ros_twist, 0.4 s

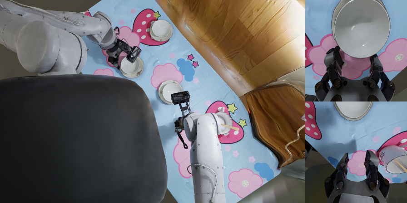R 332 44 92, -6 19 -98, 100 3 -6, 51. L 125 390 10, 23 -24 -94, -68 -73 2, 81. Camera 187 -7 1034, 3 17 -99, 98 -20 0

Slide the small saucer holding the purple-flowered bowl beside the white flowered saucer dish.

right_twist: {linear: {x: 0.000, y: 0.000, z: 0.000}, angular: {x: 0.00, y: 0.00, z: 0.00}}
right_gripper: {position: 0.049}
left_twist: {linear: {x: 0.147, y: -0.079, z: 0.002}, angular: {x: 0.00, y: 0.00, z: 0.00}}
left_gripper: {position: 0.080}
